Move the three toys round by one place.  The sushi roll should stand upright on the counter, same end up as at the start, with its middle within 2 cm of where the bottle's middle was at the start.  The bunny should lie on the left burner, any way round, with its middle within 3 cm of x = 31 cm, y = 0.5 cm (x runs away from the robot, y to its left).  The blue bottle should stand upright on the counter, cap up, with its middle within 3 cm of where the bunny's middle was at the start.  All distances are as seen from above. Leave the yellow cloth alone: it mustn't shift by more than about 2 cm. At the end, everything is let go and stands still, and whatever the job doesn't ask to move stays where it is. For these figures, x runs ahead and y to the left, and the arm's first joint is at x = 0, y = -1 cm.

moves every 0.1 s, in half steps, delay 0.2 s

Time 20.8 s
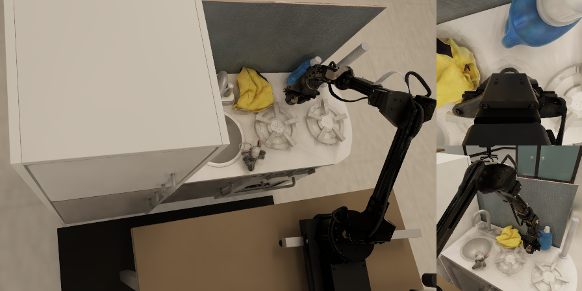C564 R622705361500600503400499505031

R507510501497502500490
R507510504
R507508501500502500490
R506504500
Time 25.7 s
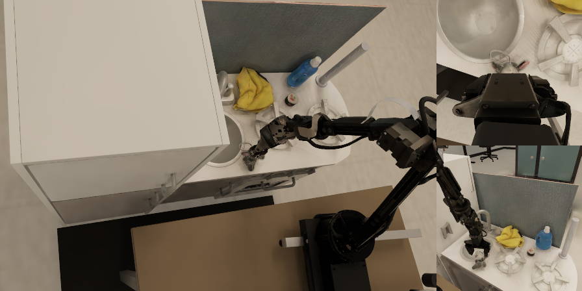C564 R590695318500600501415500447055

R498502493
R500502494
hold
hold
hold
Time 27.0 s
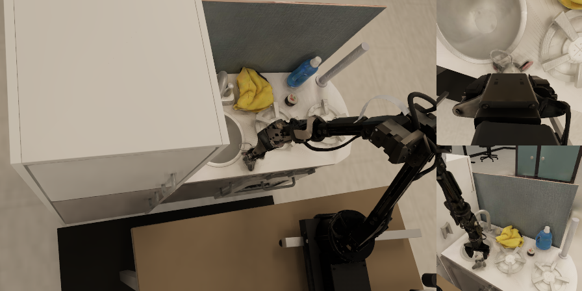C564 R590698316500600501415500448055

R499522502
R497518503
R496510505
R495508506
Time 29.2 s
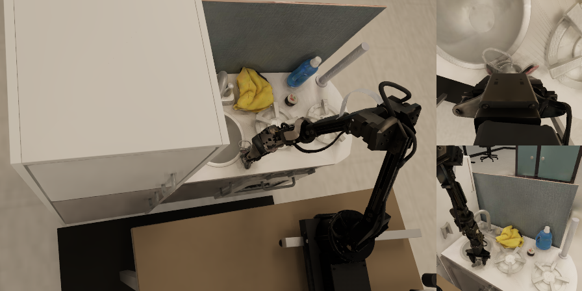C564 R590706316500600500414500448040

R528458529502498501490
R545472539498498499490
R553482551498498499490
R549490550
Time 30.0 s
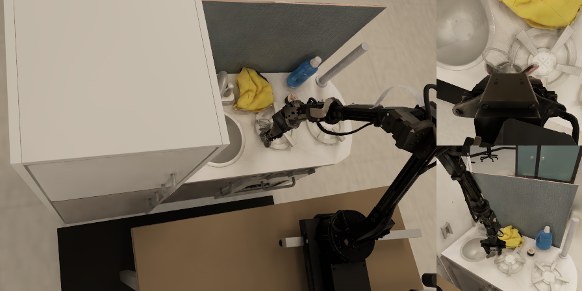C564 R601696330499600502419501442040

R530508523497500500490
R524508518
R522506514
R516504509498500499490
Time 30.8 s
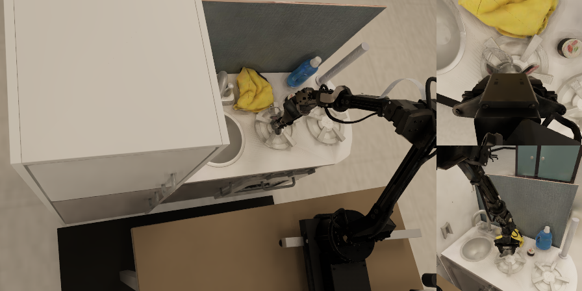C564 R608698339499600502420501440040

R512512505
R509506502
R506502502
R504502501
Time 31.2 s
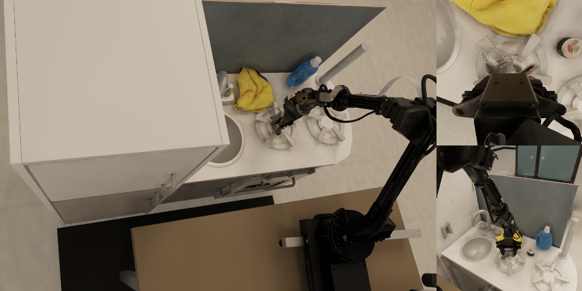C564 R610700340499600501420500440040

R506502500
R506502500
R506502500
hold
hold
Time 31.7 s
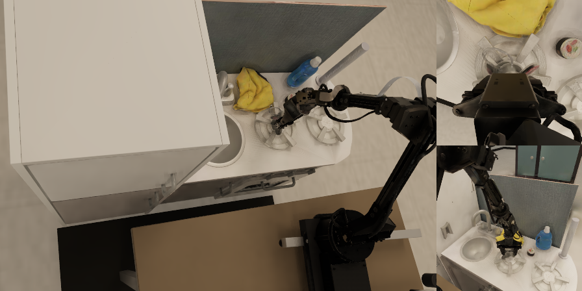C564 R610700340500600501420500441040

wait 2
R501506498
R502510501
R503514500
R504514501
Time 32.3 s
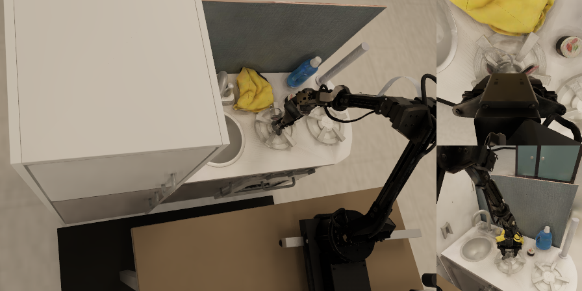C564 R611701340500600500420500441039

R503512500
R500506500
hold
hold
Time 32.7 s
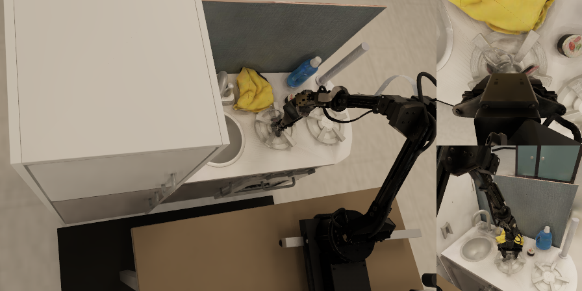C564 R611703340500600500419500441039

hold
R499500502502500501517
R499500502500500500517
R500500500500500500514
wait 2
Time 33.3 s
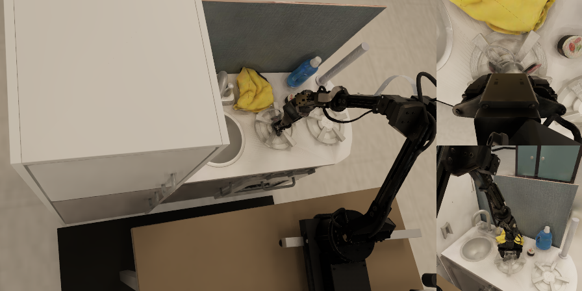C564 R611703340500600500420500440054

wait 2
R500476503
R502456504
R509436529506508505500
R521430550511518509500
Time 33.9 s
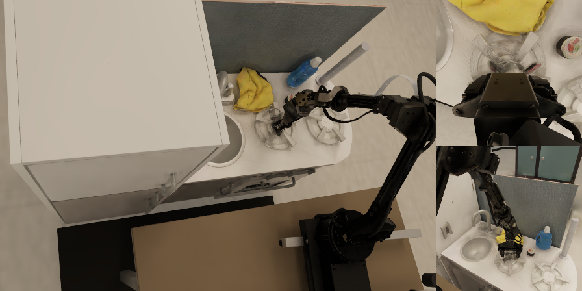C564 R611702340500600500420500440055

R527442560515522510500
R529454562516520509500
R525466551513516509500
R525468553515518507488
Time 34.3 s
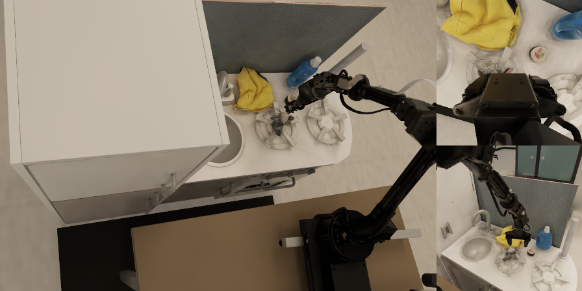C564 R615689350495599510414501449055

R527468558515520507488
R522472554512518508494
R525476553512518508500
R525480553512520508500
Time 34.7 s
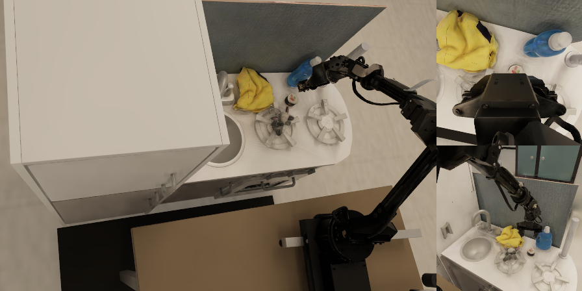C564 R619683361492597521409502458044

R525482548510520506500
R513492525505512504500
R507496519502510504500
R509494523503510505500
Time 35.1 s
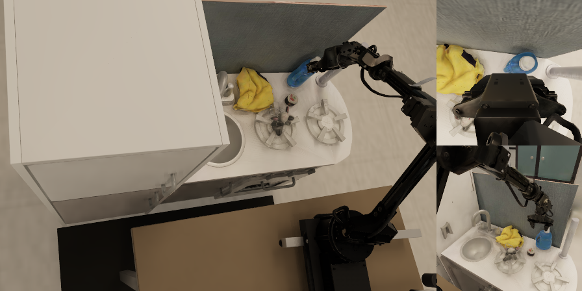C564 R624678373491594533405502469044

R510494525505510504500
R511496518503510503500
R508496515503508503500
R503498508
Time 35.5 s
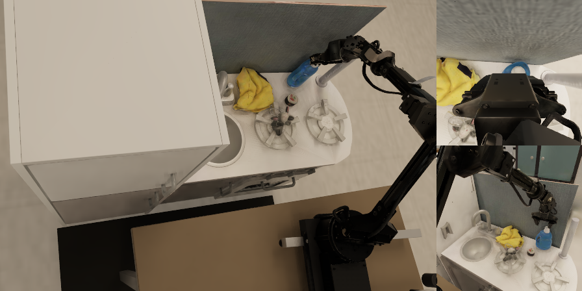C564 R626676378491592537403501475044

R505502507
R506506508
R505508510
R503510508499504502500
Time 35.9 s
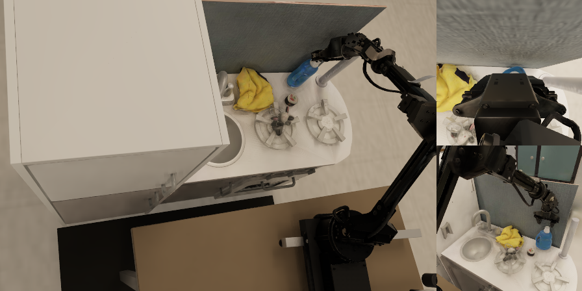C564 R627676381492592539403501477044

R505508507
R503504503
hold
hold
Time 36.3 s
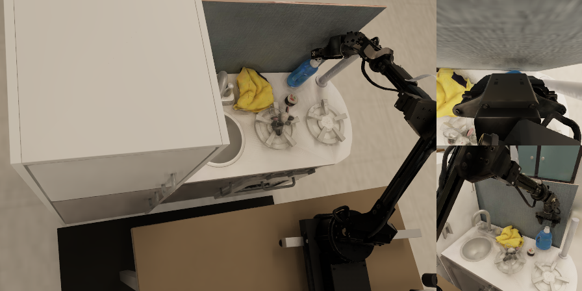C564 R628677383492591540402501478044

hold
hold
hold
hold
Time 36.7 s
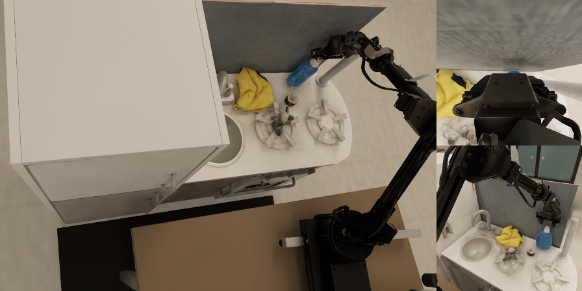C564 R628677383492591540402501479044

hold
R503512497
R505520497
R507522498
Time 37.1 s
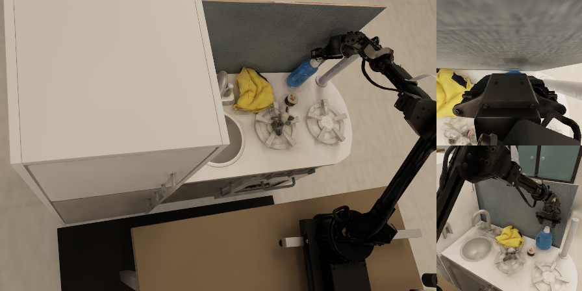C564 R628677383492592539402500479044

R503518497
R502514501
R502514501
R500516500
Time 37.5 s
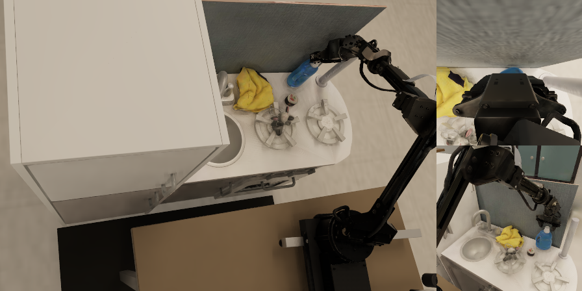C564 R629681382492592537402499480044

R500516500
R500512500
R502506501503498500460
R502502501503498500460
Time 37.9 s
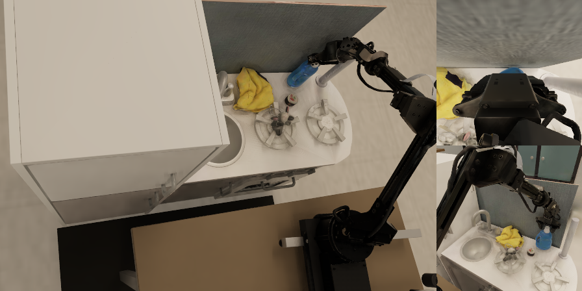C564 R629683382492592538402499481044

R500502500501498498471
R500502500501498498476
R502500501501498498476
R500500500501498498476
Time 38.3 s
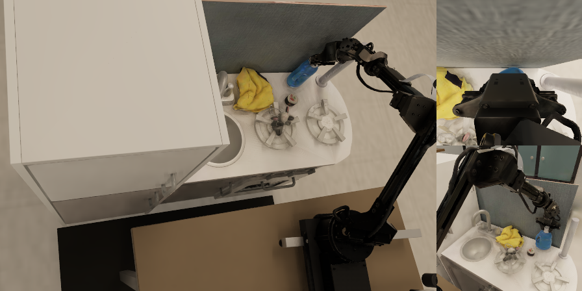C564 R629684382491592538402499480024

hold
hold
hold
hold
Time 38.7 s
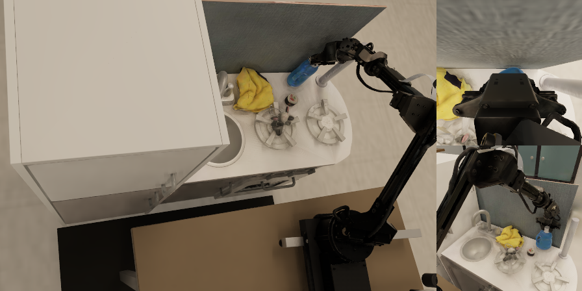C564 R629684382491592539402499480024

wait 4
R501476498
R500452500
R494424492502506501490
R489402485503508500490
R476414461500510500490
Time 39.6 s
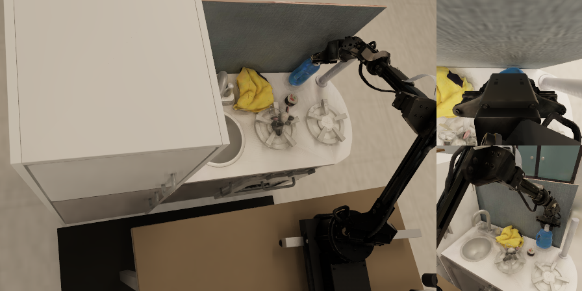C564 R629682382491592539402500479024

R465430443502510501490
R457456437500506500490
R452474440501504498490
R454484440503504500490
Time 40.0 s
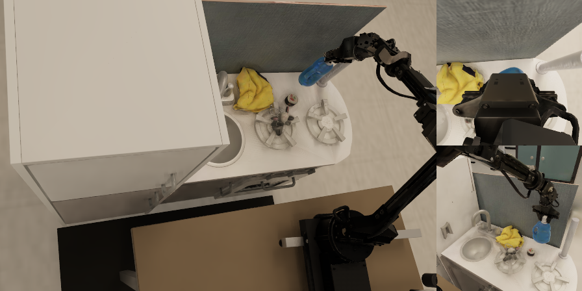C564 R627666372495592538401499488024

R469486465
R472488465503502500490
R465494449503506500490
R456494438502504501490
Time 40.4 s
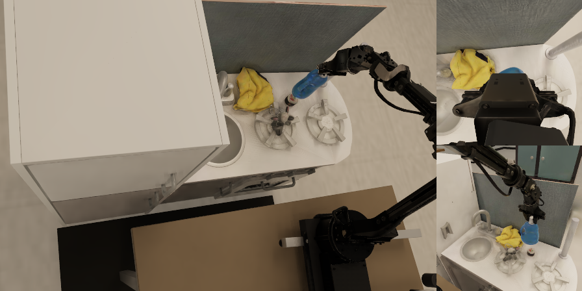C564 R621664361496592538400500491024

R466492466
R469490465503502500490
R465494449503508500490
R456494438
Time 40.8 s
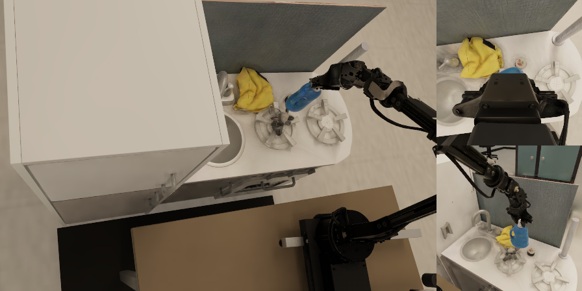C564 R615664351498593538400500495024

R466492463504500501490
R468492464503502503490
R464496450502506501490
R457496439
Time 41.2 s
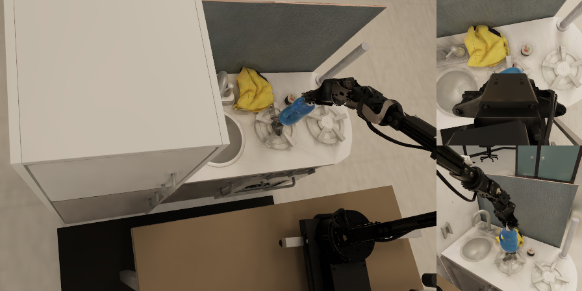C564 R610664341500593538400500500024

R467494461503498500490
R469498463504502501490
R464506450503506503490
R456510438502500501490
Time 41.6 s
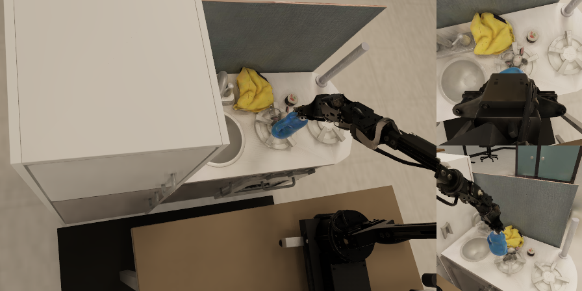C564 R604665331502592538400500504024

R469504463
R472518468502498501490
R473536464502506501490
R472538462
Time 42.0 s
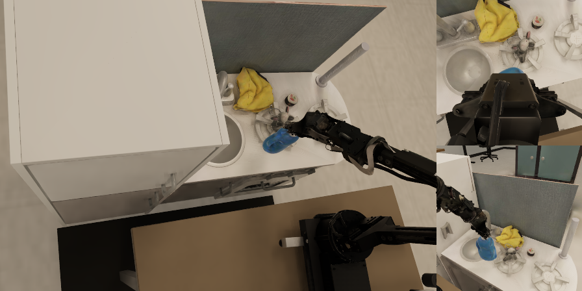C564 R599667322503592538400501506024

R480540475498498499490
R488538487500502500490
R494536489
R492530491
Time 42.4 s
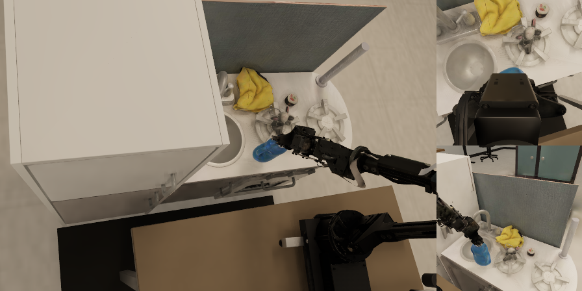C564 R595673317504591540401499511024

R494520495497502500490
R495516496
R494514500
R496514499
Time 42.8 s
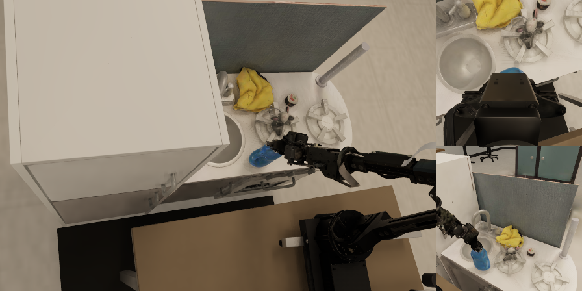C564 R595680316505592539401500512024

R496514499
R496514499
R496514499
R496508499
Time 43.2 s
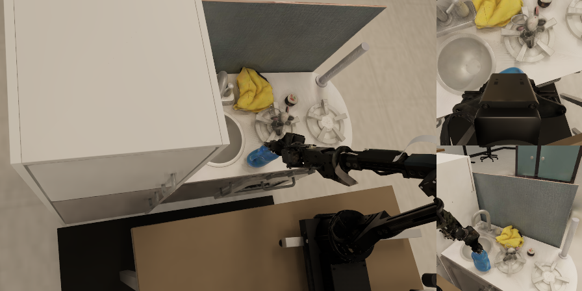C564 R595683316505592540401500513024

R496502499
R494500500
R494500500
R494500500
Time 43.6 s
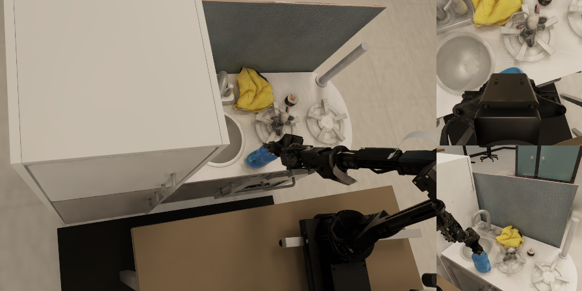C564 R595684316505592539401500512024

R494500500
hold
hold
R497500500502500501520
R497498500502500501520
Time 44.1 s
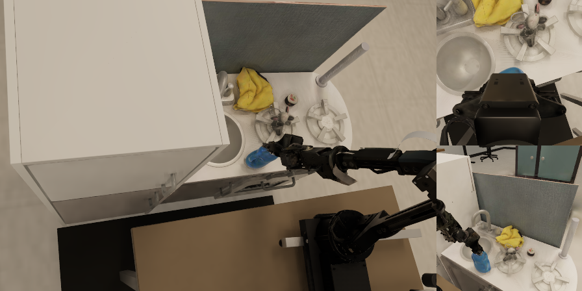C564 R595684316505592539401500513024

R498498499500500500516
hold
hold
hold
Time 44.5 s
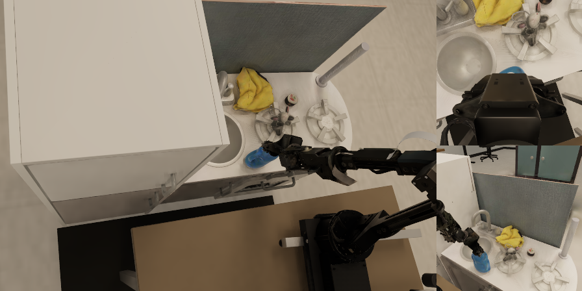C564 R594684316504592540401499513043

R503476503501498498507
R503454505501498498507
R513454527500502503500
R525464548500500503500
R537488564502504501500
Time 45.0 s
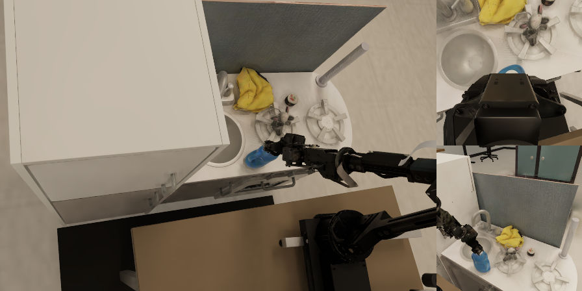C564 R594680315503593537400500508050

R542506568502504501500
R543516566497500500500
R533512544
R532516546497506503500
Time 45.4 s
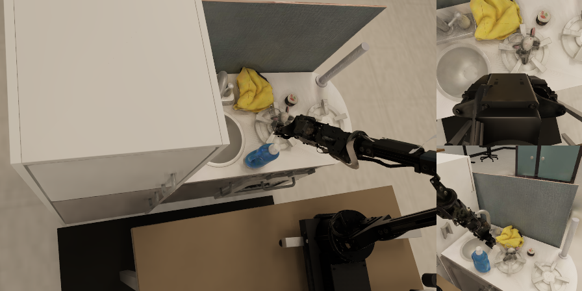C564 R600678326502593537400501503050

R532522554497498503500
R543528563499502502500
R534520543
R534522543497502500500
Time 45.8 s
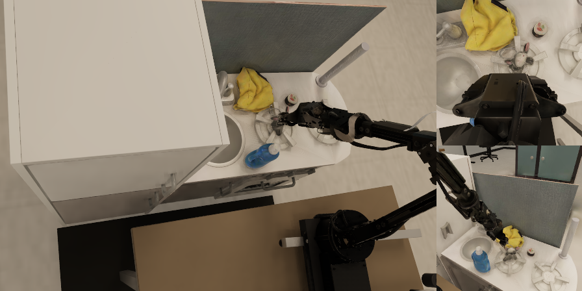C564 R605682335500594535400500499050

R534524556497496500500
R541528562497500500500
R534522540
R533524539496502502500
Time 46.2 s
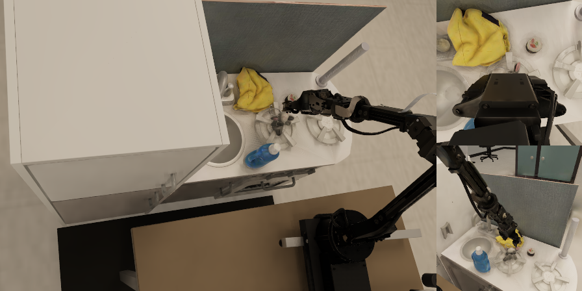C564 R610685344499594535400500496050

R535530548494498500500
R541534551494500500500
R531524532
R524526521496502502500
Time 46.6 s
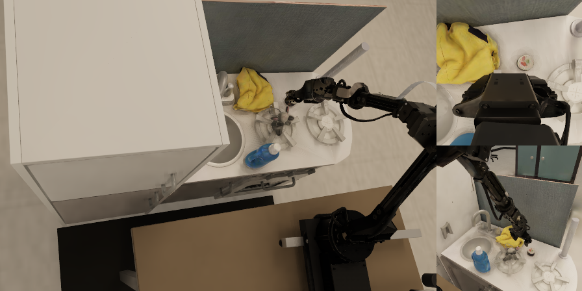C564 R616691356498594534400500493050

R519528524
R520530523496500502500
R520524517
R516516512497502500500
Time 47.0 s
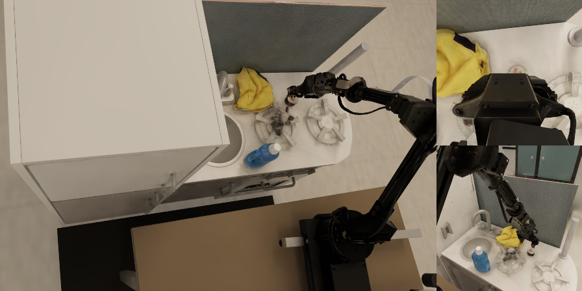C564 R619695361497594533400500491050

R510516506
R507516504
R507516501
R507514504497500500500
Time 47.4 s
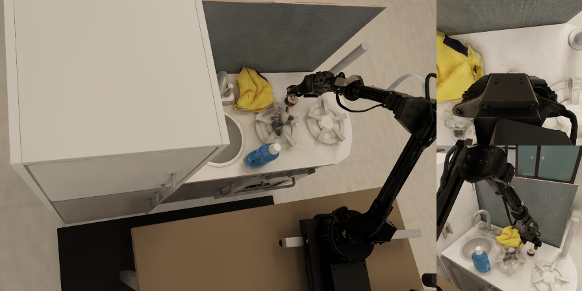C564 R621699364497595532400500491050

R507514504
R509514505
R509510502
R507504504
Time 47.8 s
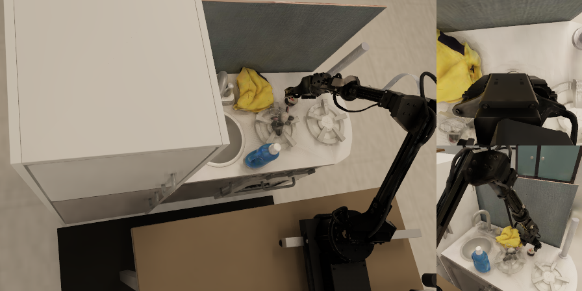C564 R621702364497595530401500490050

R506500502
R506498502
R506498502
R507500504
R506500502
hold
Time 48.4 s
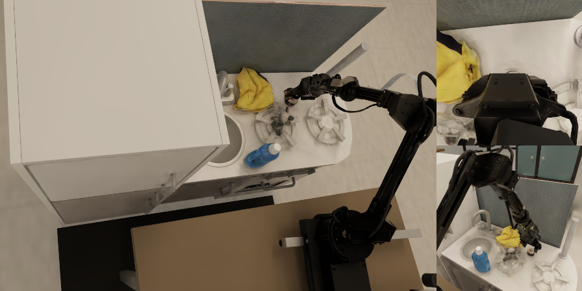C564 R622703364497595530400500490050

hold
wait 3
R501510498
R501518498
R503520497
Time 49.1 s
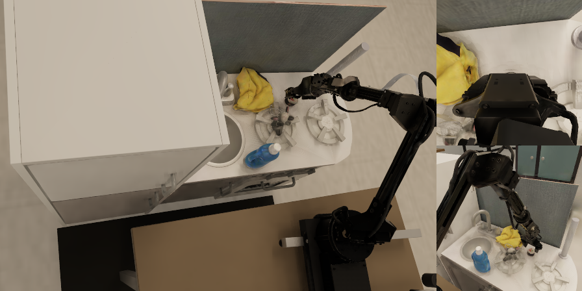C564 R622703364497595530400500491050

R503514500
R502512501
R500512503
R502514501
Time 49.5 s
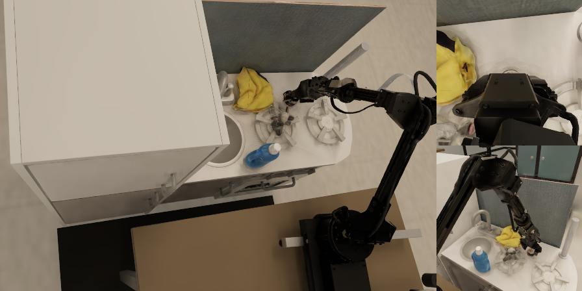C564 R623707363496596528400499491050

R502512501
R502508501503500500460
R500502503503500500460
R500500503501500498464
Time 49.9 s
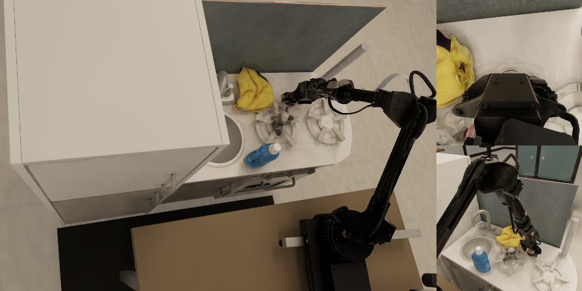C564 R623709363496596528400499490043

R500500500500500500469
R499500502500500500469
R500500500500500500470
hold
